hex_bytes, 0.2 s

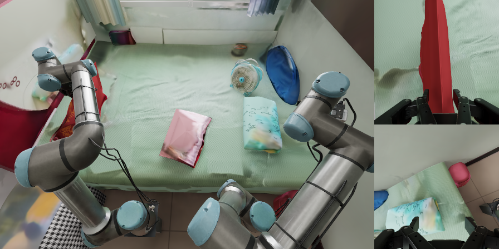R 476 603 389, 31 94 15, -39 27 -88, 88. L -631 741 687, -4 100 8, 100 5 -8, 51. Camera 1116, 0 83 56, 100 0 0

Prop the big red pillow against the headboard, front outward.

8008008008008008000007AE5428508107F97C7DFE
